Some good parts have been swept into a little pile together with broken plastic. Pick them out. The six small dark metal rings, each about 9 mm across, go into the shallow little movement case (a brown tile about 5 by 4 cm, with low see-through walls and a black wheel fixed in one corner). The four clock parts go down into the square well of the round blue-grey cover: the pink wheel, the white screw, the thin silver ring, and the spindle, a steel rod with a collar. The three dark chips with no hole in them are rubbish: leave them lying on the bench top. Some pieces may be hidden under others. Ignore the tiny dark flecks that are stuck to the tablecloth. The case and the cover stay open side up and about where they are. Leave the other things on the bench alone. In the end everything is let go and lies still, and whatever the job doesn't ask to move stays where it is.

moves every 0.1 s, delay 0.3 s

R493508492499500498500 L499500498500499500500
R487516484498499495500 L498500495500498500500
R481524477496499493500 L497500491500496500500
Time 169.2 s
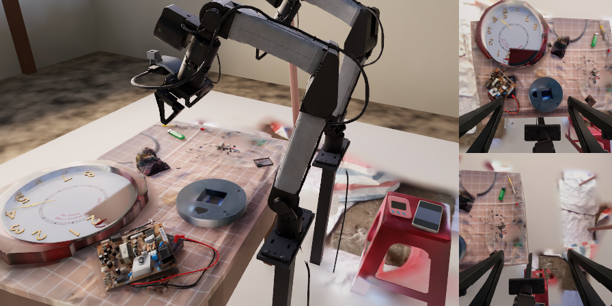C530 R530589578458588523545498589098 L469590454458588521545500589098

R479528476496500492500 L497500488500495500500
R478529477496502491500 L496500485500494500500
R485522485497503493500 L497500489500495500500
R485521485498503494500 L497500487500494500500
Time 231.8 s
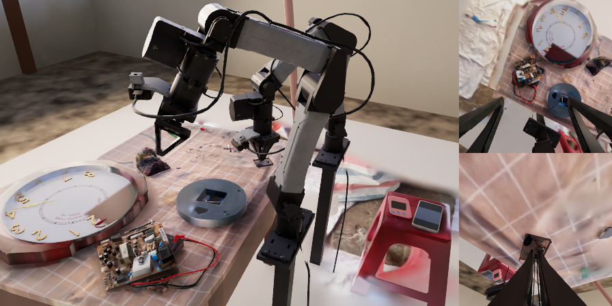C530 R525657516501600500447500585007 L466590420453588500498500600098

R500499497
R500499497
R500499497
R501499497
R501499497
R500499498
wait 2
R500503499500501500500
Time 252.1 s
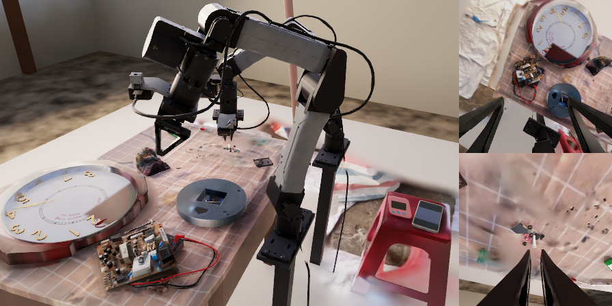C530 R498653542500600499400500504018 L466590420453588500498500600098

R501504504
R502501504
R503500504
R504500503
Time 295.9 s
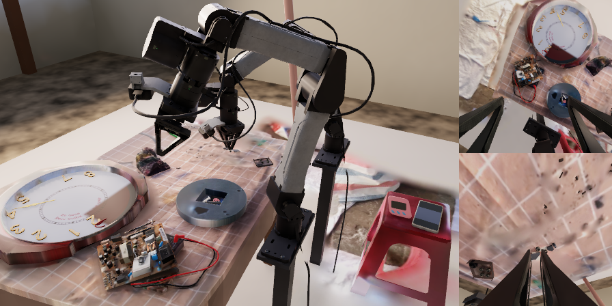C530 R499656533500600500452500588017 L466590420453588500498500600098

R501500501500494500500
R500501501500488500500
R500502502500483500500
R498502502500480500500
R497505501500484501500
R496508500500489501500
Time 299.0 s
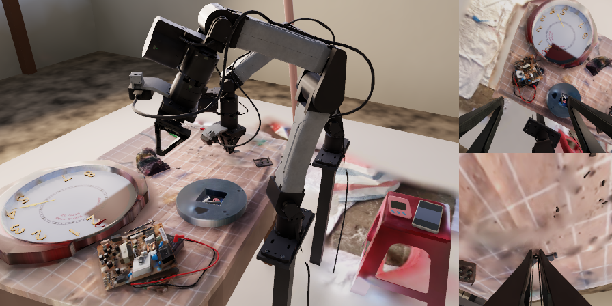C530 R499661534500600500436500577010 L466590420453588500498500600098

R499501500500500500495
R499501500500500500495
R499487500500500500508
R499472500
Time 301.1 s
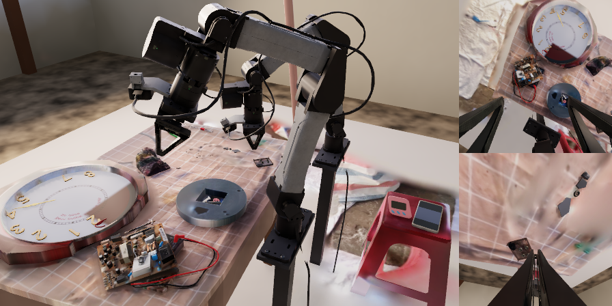C530 R521651523503600501505499600007 L466590420453588500498500600098

R509499490499523504500
R505502491499521504500
R506505490499520503500
R502504492499516504500
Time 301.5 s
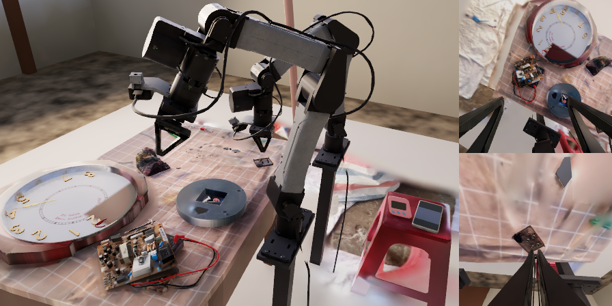C530 R527651519503600501530498595007 L466590420453588500498500600098

R499503494499512504500
R497503495499509504500
R497504495499506503500
R498505495499505503500
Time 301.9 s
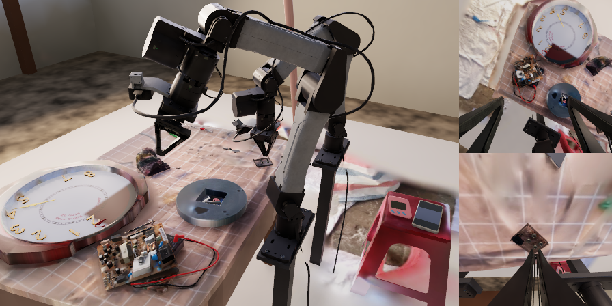C530 R529654517503600501546497589007 L466590420453588500498500600098

R498506496499504502500
R499503496499503502500
R499501496
R500499496
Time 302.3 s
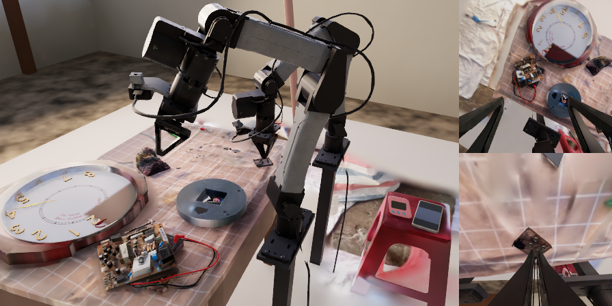C530 R528656516501600501551499586007 L466590420453588500498500600098

R501498497
R502498497
R502498497
R502498497
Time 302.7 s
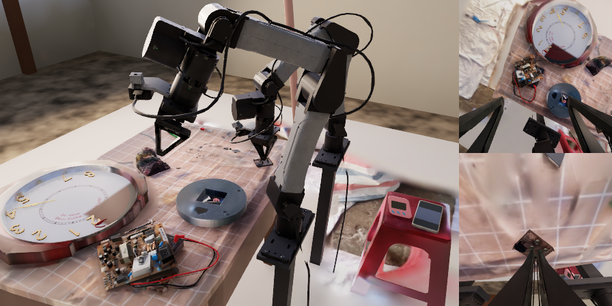C530 R528657516501600500552499585007 L466590420453588500498500600098

R502498497
R502498497
R502498498
R500497499
R499497499
R499497499
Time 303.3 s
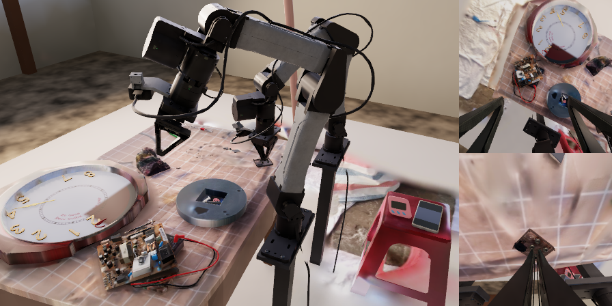C530 R528657516501600500553499585007 L466590420453588500498500600098

R499497499
R499497499
R499497500
R499497500
R499497500
R499496500
R499496500
R499497500
R499498500
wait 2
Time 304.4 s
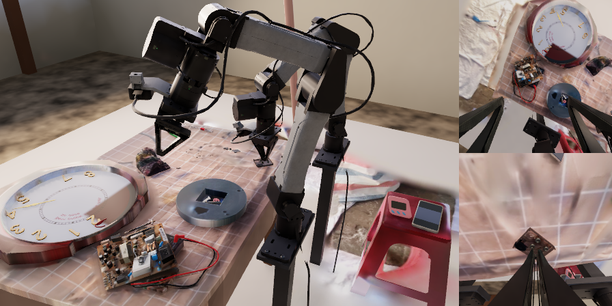C530 R528657515500600500553500585007 L466590420453588500498500600098

hold
R500504499
R501509499500499500500
R501508499
R500506499
R499504499500499500514
R500503499500499499507
R501503500
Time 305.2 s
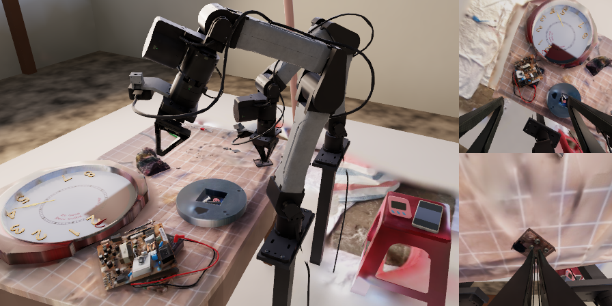C530 R529658515500600500553500585007 L466590420453588500498500600098

R501503500
R501503500
R501503500
R501503500
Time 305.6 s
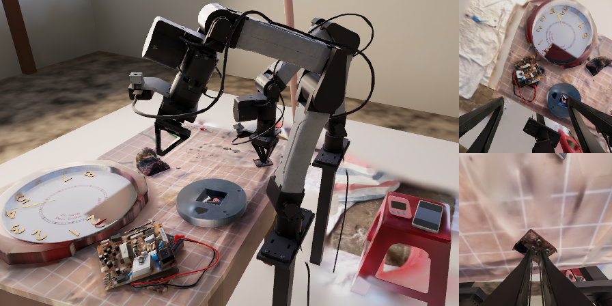C530 R528658515499600500553501585015 L466590420453588500498500600098

R501493500
R501483500
R496472503501499500506
R491464505500499501506
R481469514
R474478523
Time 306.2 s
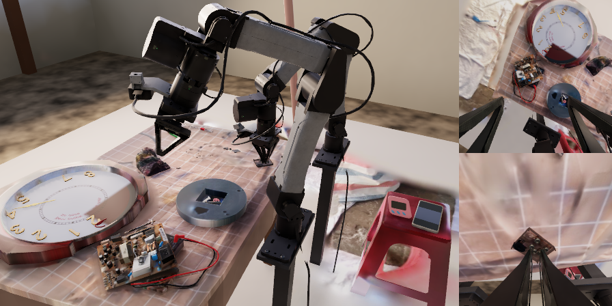C530 R529657515501600500553499585016 L466590420453588500498500600098

R478488524
R476495524501499498500
R474497524501498497500
R468496527
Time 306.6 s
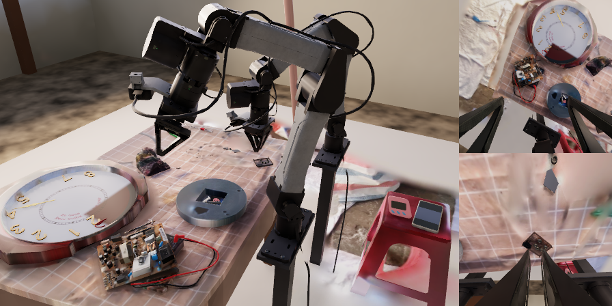C530 R521649519498600499553502585020 L466590420453588500498500600098

R465495528
R468495527
R472495524
R484496516
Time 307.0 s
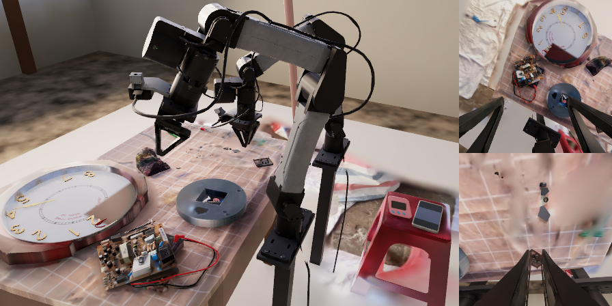C530 R512649526500600500554501584020 L466590420453588500498500600098

R490502513
R492506512
R489508514
R489505512
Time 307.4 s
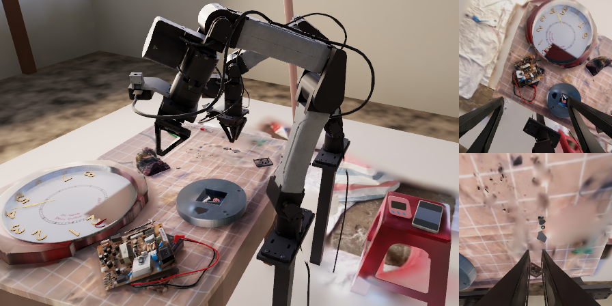C530 R503649533499600499553501585020 L466590420453588500498500600098

R491504509
R493504506
R494506506
R495509506
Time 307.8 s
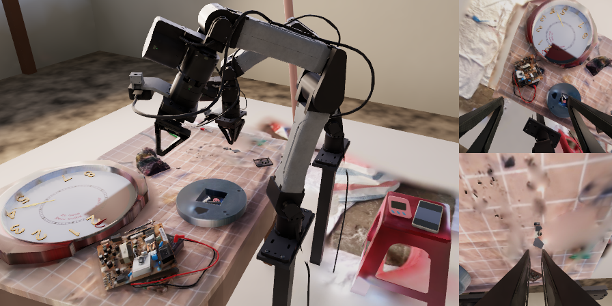C530 R502652535503600499552499585020 L466590420453588500498500600098

R498512506
R500513506
R500510505
R500506505
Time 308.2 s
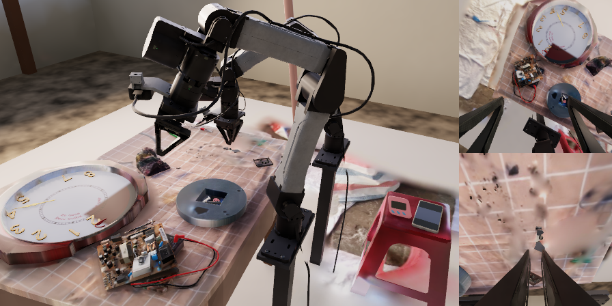C530 R501653536500600499552500586020 L466590420453588500498500600098

R499504505
R500504505
R500504505
R501504505
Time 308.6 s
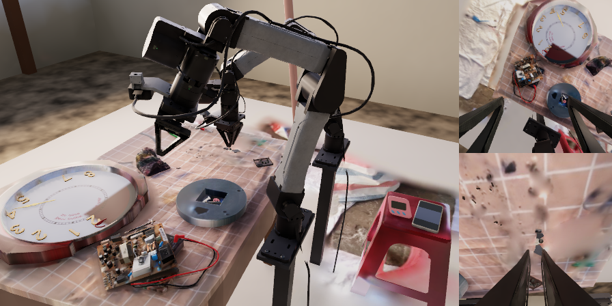C530 R501655536500600499552500586020 L466590420453588500498500600098

R501504505
R501503505
R501503505
R501503504
R501503505
R501503505
R501503505
R501503504
R501503504
R501503504
R501503503
R501503503
R501503503
R501503503
R501503503
R501502503
R501501502
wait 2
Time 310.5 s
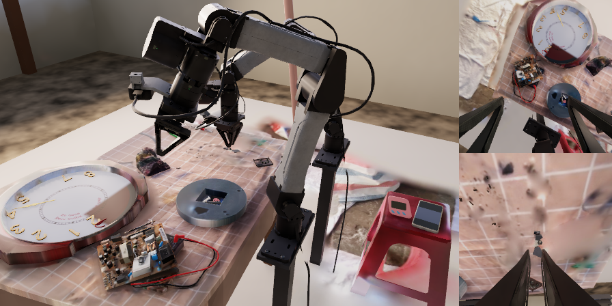C530 R501656537500600499552500585020 L466590420453588500498500600098

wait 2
R500502504
R500503507
R498506507501501501500
R496508504
R496508501501500502500
R497509500
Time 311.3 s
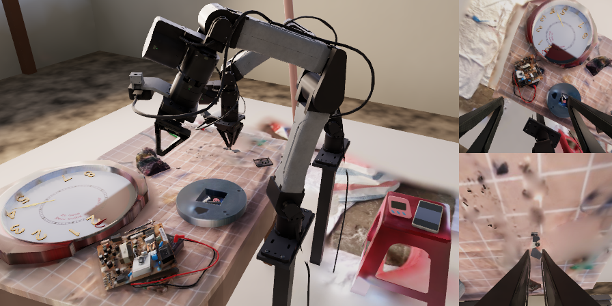C530 R501656538501600500552500585020 L466590420453588500498500600098

R499508500500500501500
R500508500
R500506500500500500500
R500504500
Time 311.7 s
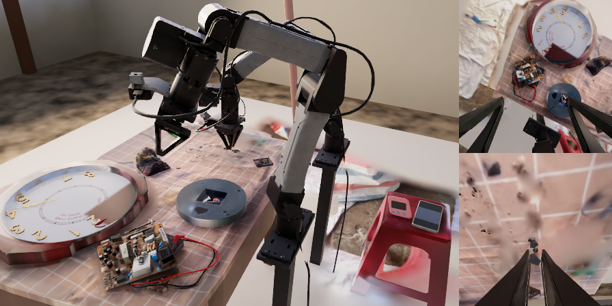C530 R501659539500600500553500585020 L466590420453588500498500600098

R498502500
hold
R498501500
R498501500
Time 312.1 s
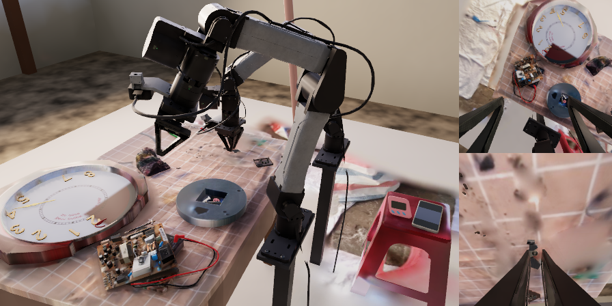C530 R501661539500600500553500585020 L466590420453588500498500600098

hold
R498501500
R498501500
R498501500
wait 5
R498500500500500500495
R498500500500500500495
R498501499500500500495
R499501499500500500495
R500501499500500500495
R500501499500500500495
R501500499500500500495
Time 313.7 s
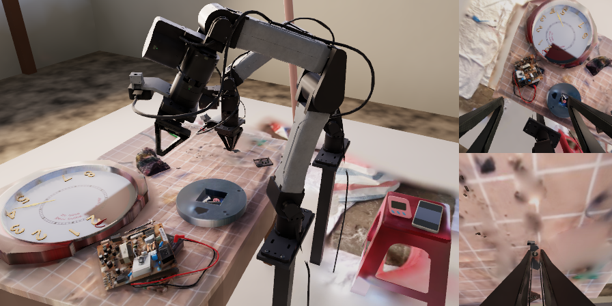C530 R501661539500600500553500585014 L466590420453588500498500600098

R501501499499500499495
R501501499499500499495
R501501499499500499495
R501501499499500499495
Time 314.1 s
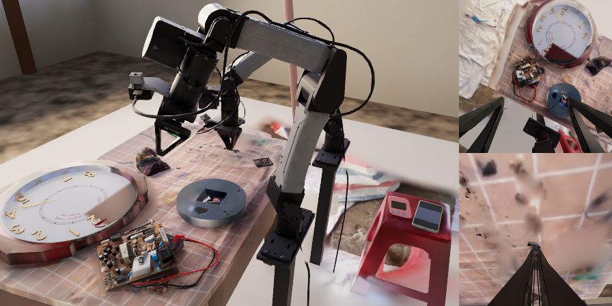C530 R501661539500600501553500585007 L466590420453588500498500600098

R501501499499500499508
hold
hold
hold
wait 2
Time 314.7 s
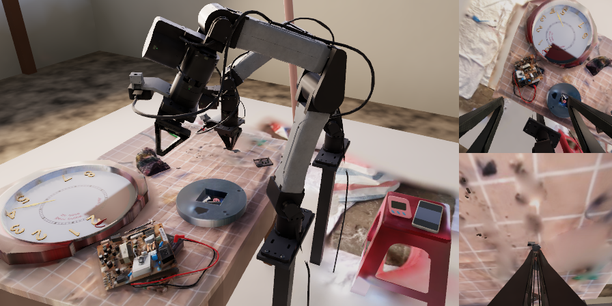C530 R501661539500600501553500585007 L466590420453588500498500600098

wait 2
R501491499
R501482499
R501474499
R502467498
R504472498
R506478498
R506482498
R504482498
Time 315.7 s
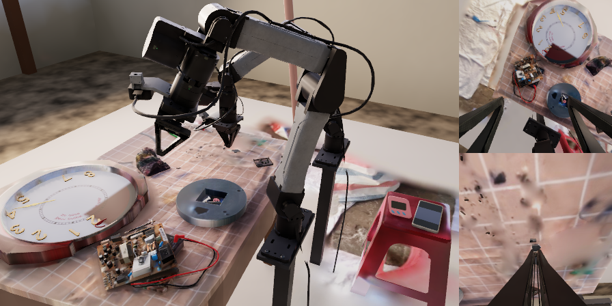C530 R500657539501600501553499585007 L466590420453588500498500600098

R503482499
R502483499
R501483499
R501483498
